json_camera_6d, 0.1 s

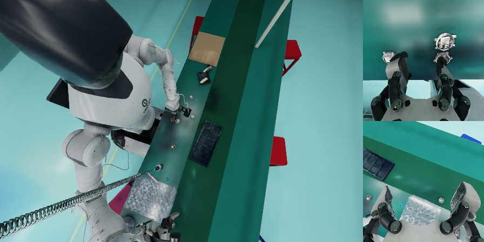R -5 480 533, 80 16 58, 4 95 -32, 120. L -42 -59 1028, 9 30 95, -38 89 -24, 54. Camera 1010, -1 -29 -96
{"right": {"position": [-0.005, 0.480, 0.533], "rotation": [0.594, -0.281, -0.753, 0.044, 0.947, -0.318], "gripper": 0.120}, "left": {"position": [-0.042, -0.059, 1.028], "rotation": [0.922, 0.339, -0.188, -0.378, 0.893, -0.243], "gripper": 0.054}}

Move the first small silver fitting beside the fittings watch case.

{"right": {"position": [-0.005, 0.480, 0.533], "rotation": [0.594, -0.281, -0.753, 0.044, 0.947, -0.318], "gripper": 0.120}, "left": {"position": [-0.035, -0.012, 1.014], "rotation": [0.950, 0.190, -0.247, -0.256, 0.927, -0.275], "gripper": 0.060}}
